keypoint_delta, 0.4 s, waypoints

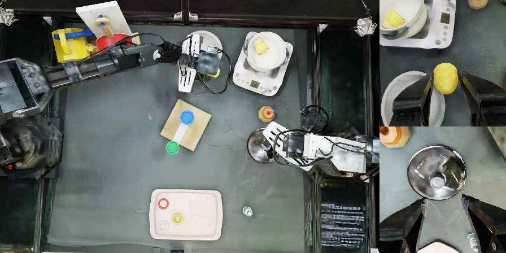R 257 781 3, -1 100 0, 75 1 -66, 46. L 74 764 230, 72 70 0, -17 17 -97, 33. Camera 860, 1 100 9, 100 -1 0

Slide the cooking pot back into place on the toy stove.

R500500500497500503503500497 L615504517560412569536429506
